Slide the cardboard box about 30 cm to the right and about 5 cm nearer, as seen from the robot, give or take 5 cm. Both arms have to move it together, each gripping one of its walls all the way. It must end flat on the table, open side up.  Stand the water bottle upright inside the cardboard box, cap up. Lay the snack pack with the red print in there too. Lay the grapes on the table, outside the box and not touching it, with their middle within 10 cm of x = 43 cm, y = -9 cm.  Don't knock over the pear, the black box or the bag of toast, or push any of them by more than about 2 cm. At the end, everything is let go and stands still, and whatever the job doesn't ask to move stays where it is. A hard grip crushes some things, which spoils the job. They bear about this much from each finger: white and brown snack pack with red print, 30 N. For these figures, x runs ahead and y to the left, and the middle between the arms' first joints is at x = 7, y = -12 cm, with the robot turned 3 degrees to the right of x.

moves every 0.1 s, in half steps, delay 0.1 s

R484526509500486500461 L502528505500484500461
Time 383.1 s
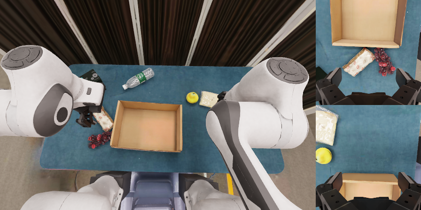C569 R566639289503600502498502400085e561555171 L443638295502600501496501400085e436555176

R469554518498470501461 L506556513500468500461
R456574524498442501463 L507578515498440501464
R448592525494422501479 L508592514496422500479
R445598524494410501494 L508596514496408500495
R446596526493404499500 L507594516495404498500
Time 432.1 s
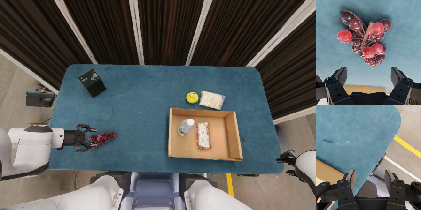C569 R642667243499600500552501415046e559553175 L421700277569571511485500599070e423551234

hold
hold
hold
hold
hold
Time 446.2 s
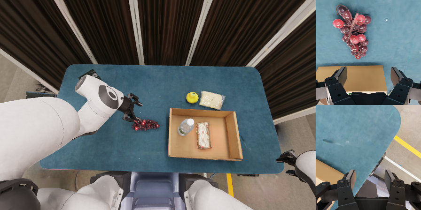C569 R642667243499600500552501415046e559553175 L481684309555583494511500599069e441549230

hold
hold
hold
hold
hold
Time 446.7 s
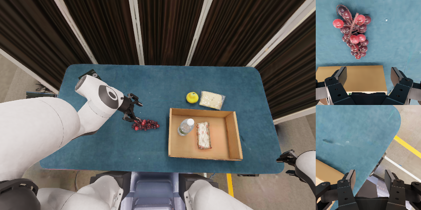C569 R642667243499600500552501415046e559553175 L481684309555583494511500599069e441549230

done
